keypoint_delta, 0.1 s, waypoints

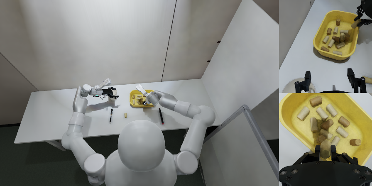R 45 1133 655, -17 89 43, 74 -18 65, 18. L -203 1060 694, 75 58 31, 38 0 -92, 71. Camera 1248, -1 84 55, 100 1 0

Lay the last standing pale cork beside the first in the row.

R457514445495467559495469540 L500500501
